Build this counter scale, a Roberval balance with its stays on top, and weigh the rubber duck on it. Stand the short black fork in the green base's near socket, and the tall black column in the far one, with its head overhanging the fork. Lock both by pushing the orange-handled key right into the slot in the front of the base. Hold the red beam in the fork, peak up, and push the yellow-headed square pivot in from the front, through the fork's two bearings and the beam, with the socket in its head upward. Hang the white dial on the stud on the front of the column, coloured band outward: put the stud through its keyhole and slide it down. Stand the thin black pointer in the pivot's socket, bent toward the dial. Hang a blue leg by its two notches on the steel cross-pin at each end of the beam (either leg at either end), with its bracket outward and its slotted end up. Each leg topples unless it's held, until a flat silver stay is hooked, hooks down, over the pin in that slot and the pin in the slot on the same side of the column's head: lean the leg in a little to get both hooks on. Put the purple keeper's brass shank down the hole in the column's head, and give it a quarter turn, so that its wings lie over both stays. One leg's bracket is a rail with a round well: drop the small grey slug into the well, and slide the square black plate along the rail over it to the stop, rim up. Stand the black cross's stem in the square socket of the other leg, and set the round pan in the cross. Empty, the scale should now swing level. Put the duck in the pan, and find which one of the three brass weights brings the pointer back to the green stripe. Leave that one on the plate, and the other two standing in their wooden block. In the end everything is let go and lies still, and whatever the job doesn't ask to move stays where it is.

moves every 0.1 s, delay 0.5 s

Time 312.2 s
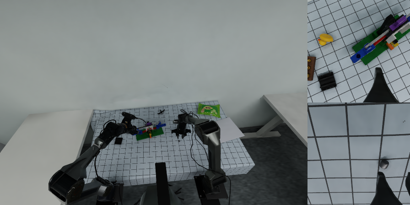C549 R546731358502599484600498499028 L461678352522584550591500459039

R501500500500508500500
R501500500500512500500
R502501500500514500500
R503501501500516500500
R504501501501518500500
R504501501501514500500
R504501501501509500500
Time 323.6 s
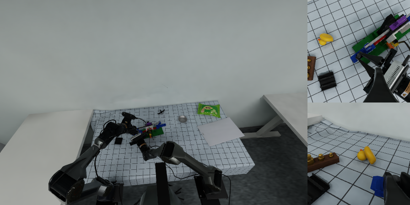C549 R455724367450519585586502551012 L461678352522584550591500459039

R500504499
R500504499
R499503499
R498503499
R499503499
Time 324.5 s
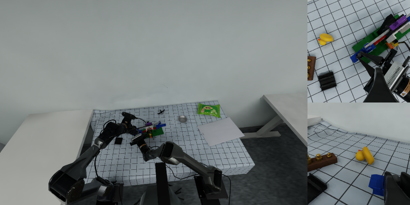C549 R456725368451516585587500550012 L461678352522584550591500459039

R499503498
R499503499
R500502499
hold
hold
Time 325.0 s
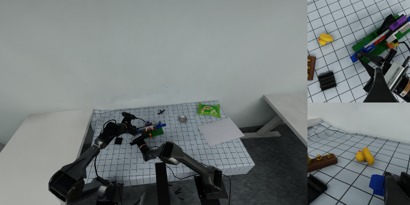C549 R455725368450516585587501550012 L461678352522584550591500459039

hold
R499500501503500501490
R498499501508500503490
R498499502507501503490
R499499501504501502490
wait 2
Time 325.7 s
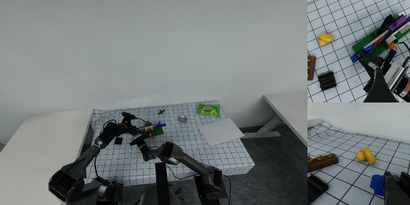C549 R455725367450515585586501551012 L461678352522584550591500459039

hold
hold
hold
hold
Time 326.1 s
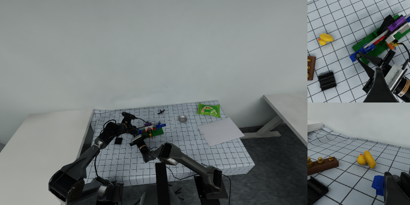C549 R454725367450510586586500551012 L461678352522584550591500459039

hold
R501499503502503500490
R501499504504506500490
R501500504504505500490
R501500502503503499490
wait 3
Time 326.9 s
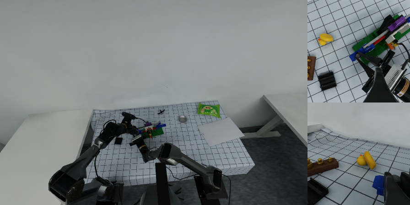C549 R454725368452508587588501548012 L460678352522584550591500459039

hold
R501500502501502499490
R501499504501504499490
R501500504501503499490
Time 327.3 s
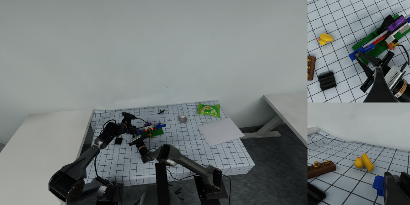C549 R454725368454506588589500546012 L460678352522584550591500459039

R501500502
hold
hold
hold
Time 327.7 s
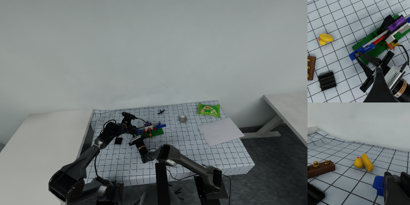C549 R454725369455505589589499545012 L460678352522584550591500459039

hold
R501500501500501500514
R501501501500501500511
R500500501500500500508
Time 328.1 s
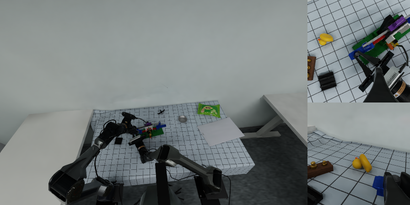C549 R454725369456505590590498544013 L460678352522584550591500459039

hold
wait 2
R503501492498499500500
R506501486497499499500
R507501482497499499500
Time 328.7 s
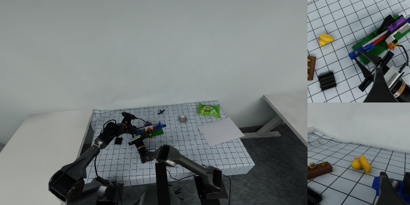C549 R454725369457505590590498543022 L460678352522584550591500459039

R505499486
R503496488498499501500
R503494489
R503493489498499501500
R502491489
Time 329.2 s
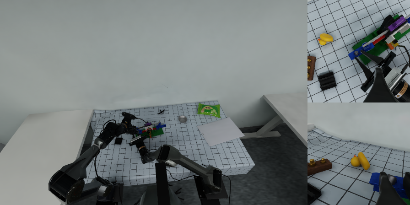C549 R456726367456507590590497544022 L460678352522584550591500459039

R501491489
R501491489499499502500
R501491491
R500491494
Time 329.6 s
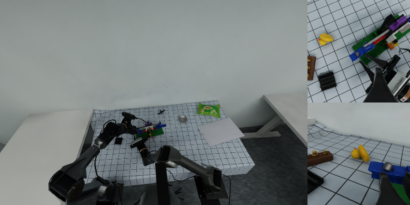C549 R458727363456511589589496545022 L460678352522584550591500459039

R499491496
R499491497
R498491498
R498491498
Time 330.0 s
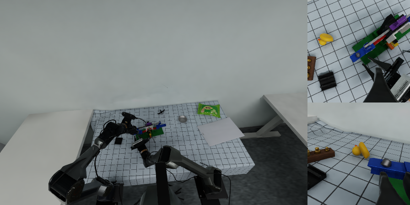C549 R459727361455512589589496545022 L460678352522584550591500459039

R498491498
R499492498
R499495499
hold
hold
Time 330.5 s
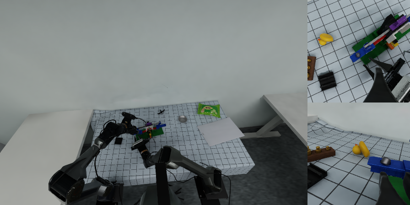C549 R459726360455512589589497545022 L460678352522584550591500459039

hold
L499512505496497500492
L497524509493494501492
R501493494497497499500 L495536514489491502485
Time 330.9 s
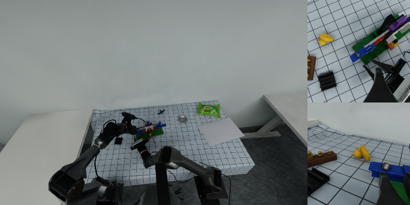C549 R459725360455511589589498545022 L460678352522584550591500459039

R502485489494494498500 L494542516487489501488
R500487489493494498500 L496532514491491501494
R499485486492491497500 L496532514491491501488
R502484483490490497500 L496535516491490501489
R502485483490490497500 L496534516491490501495
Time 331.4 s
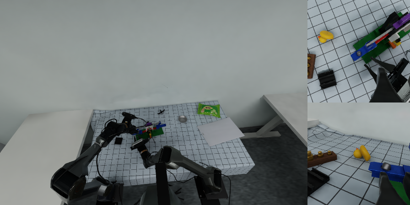C549 R460723359455512588589498546022 L459685355518588543594499465024

R505480482489489497500 L495535515491490501500
R510477480489488496500 L495536516490490502500
R511478483489489497500 L495533514491491502500
R515477484490490497500 L496531512492491502492
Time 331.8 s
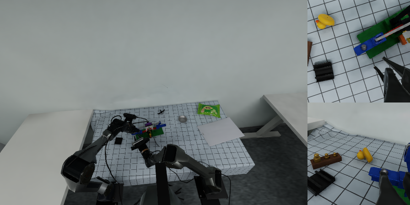C549 R461717355449519584585500552022 L458695358513593536596497473009

R518477484490490496500 L495529509492492502492
R520477483490490496500 L495528508492492502500
R524477485490491496500 L495526506492493502500
R528478486491492495500 L495524504493494502500
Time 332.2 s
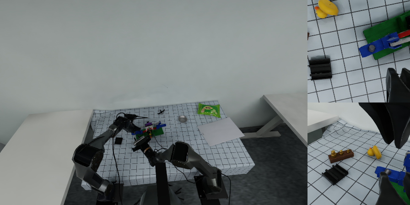C549 R463707349440528575579505561022 L456706363509596527599496484009

R529481488492493495500 L495521503494495502500
R532483490493494494500 L496520501495496502500
R536485493493495493500 L497519500496497501500
R535488495494496493500 L497518499497498501500
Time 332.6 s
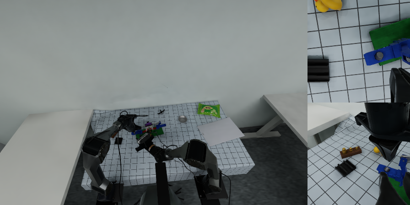C549 R469697344434537565573510568022 L455714367506598521600496492000

R537491498494498493500 L498513500
R540493501495500492500 L499508500
R538495502495501492500 L499505500
R540497505496503492500 L499505500
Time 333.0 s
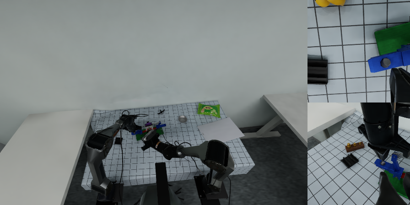C549 R480688341431544558569513572022 L454720368504599516600497496000

R542499508496505491500 L499505500
R541500509496505491500 L499505500
R541501511496506490500 L499504500
R543502512496507490500 L499503499
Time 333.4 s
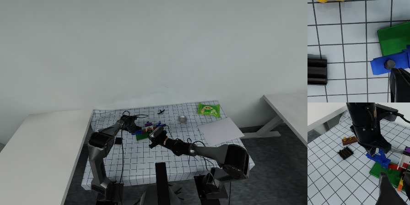C549 R492683341434550556569513571022 L454722368503599515600497497000

R542503512497508491500 L499502499
R543504513496510491500
R543504514496511491500
R542505513496511492500
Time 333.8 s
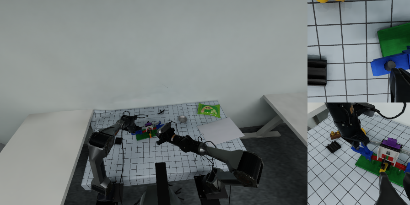C549 R504681345440556558574511566022 L454722368503599515600497497000

R530503510497507494500
R525502509498506495500
R522501508498505495500
R521501508498505495500
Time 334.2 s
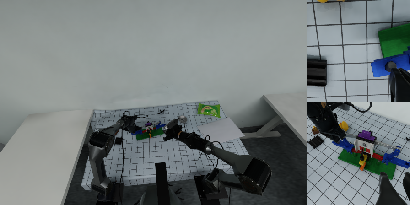C549 R517681350451562562581506558022 L454722368503599515600497497000

R519500507498505496500
R516500507499504496500
R514499506499504497500
R513499506499503497500
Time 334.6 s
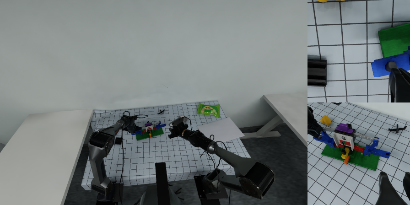C549 R526682353460566564586504551022 L454723368503599515600497497000

R512499505499503497500
R512499505499503497500
R511499505499503497500
R509498504499502498500
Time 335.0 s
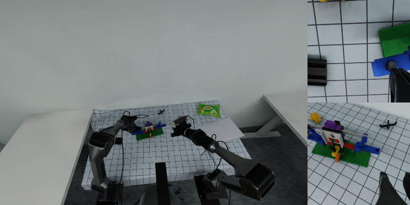C549 R531682354464567565588501547022 L454723368503599515600497497000

R506499503
R504499502
R503499502
R503499502
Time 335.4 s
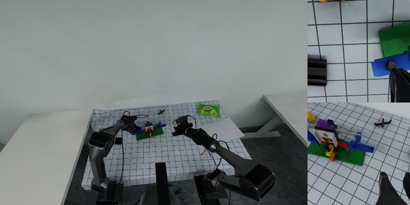C549 R534682355467568565590500545022 L454723368503599515600497497000

R503499502
R502499502
hold
hold
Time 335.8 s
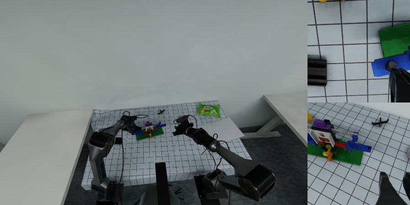C549 R534682356468569565590500544022 L454723368503599515600497497000

hold
hold
L500502500
L500504500
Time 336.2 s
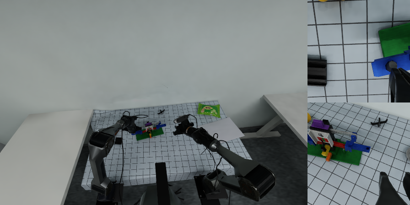C549 R535681356469569565590499544022 L454723368503599515600497497000

L500505501
L500505501
L500505501
L500505500
L500505500
L500505500
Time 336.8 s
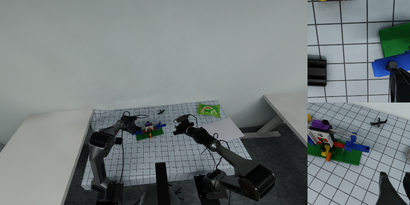C549 R535681356469569565590499544022 L454724368503599515600497497000

L500505500
L500507500
L500506499
L500506498
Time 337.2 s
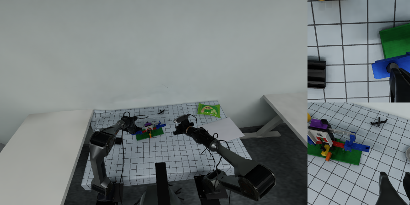C549 R535682356469569565590499544022 L454725368503599515600497497000

L501506497
L501506497
L501506497
L501506497
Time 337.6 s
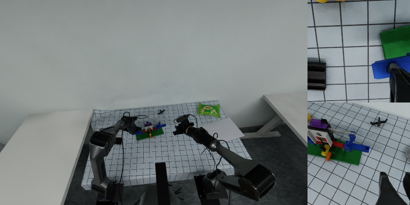C549 R535682356469569565590499544022 L453725369503599516600497498000

L500500500500500500500
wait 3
L500490498
L501479496498500500500
L500469494
L500459495
L502465499
L502476501
L502485502
L503488502
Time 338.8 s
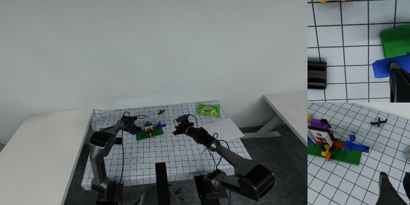C549 R535682356469569565590499544022 L453723367502599514600498498000

L503488503
L503487503
L503489502
L502493501
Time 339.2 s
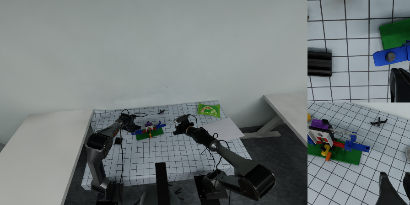C549 R535682356469569565590499544022 L453717366502599513600498498000

L501497500
hold
hold
hold
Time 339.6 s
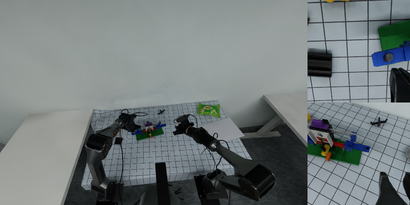C549 R535682356469569565590499544022 L453715367503599515600498498000

L501507502
L501513503
L501516503
L501517504
L500517503
L500516501
L500516500
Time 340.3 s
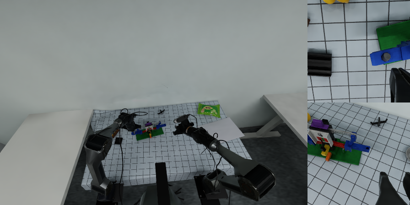C549 R535682356469569565590499544022 L453714367503599514600497498000

L499517499
L499518499
L499515499
L499512499
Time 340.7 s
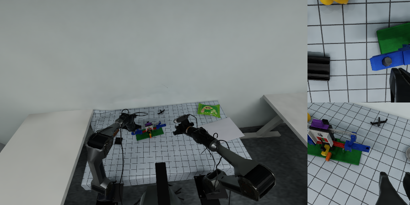C549 R535682356469569565590499544022 L454718368503599515600497498000

L499509498
L499509498
L499509498
L499507498
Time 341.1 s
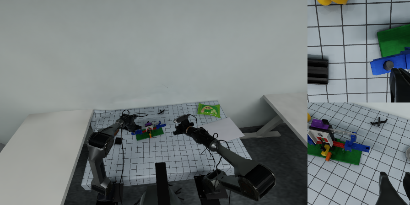C549 R535682356469569565590499544022 L454720369503599515600497498000

L499504499
hold
hold
hold
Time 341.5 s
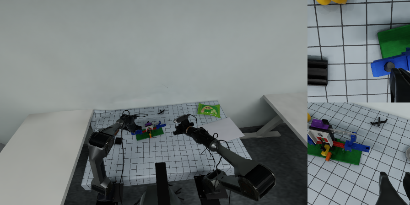C549 R535682356469569565590499544022 L454722369503599515600497498000

L500502500
L500504501
L500505501
L500505501
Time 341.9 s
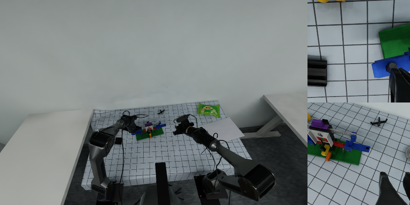C549 R535682356469569565590499544022 L454723368503599514600497498000

L499504500
L499504500
L499504500
L499505500
L499506500
L499507500
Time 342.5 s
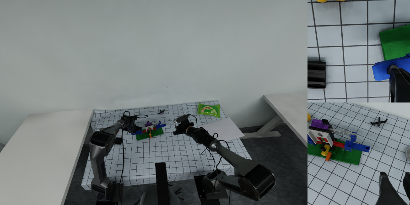C549 R535682356469569565590499544022 L454724369503599514600497498000

L499506499
L499506498
L499506498
L499506498
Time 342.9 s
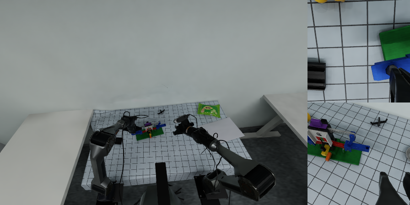C549 R535682356469569565590499544022 L454725369503599515600497498000

L499506497
L500500500500500500500
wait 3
L500494498
L499486497498500500500
L499480496
L499474496
L499468498
L499466499
L500474500
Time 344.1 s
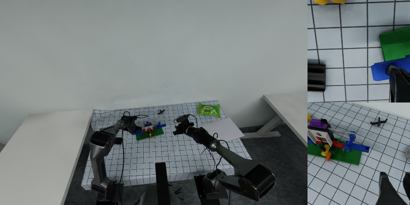C549 R535682356469569565590499544022 L454724369503599515600497498000

L500482501
L500488502
L500489503
L500489503
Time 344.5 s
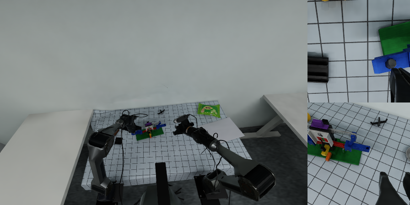C549 R535682356469569565590499544022 L453719367503599513600497498000

L500491502
L500494501
L500498500
hold
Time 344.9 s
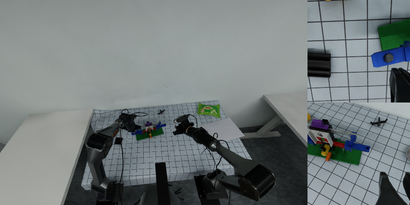C549 R535682356469569565590499544022 L453716367503599513600497498000

hold
hold
L500507500
L501512499500500501500
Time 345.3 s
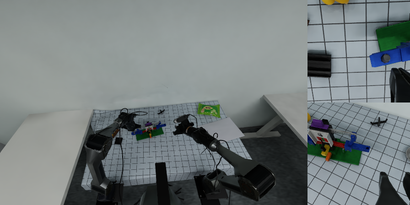C549 R535682356469569565590499544022 L453714368504599514600497498000

L501516498
L501518498
L501519498
L500518498
L500518498499499501500
L500517498
L501517498
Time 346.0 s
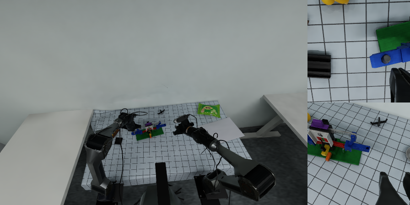C549 R535682356469569565590499544022 L453716368504599514600497498000

L501514498
L501511498
L500509498
L500509497
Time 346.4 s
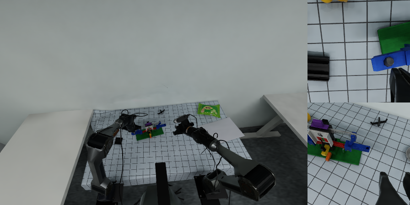C549 R535682356469569565590499544022 L453719368504599514600497499000

L501507497
L501504498
hold
hold
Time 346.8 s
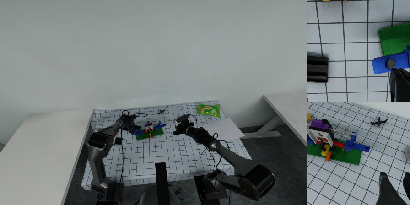C549 R535682356469569565590499544022 L453721368503599514600497499000

hold
L500502500
L501504501
L501505501
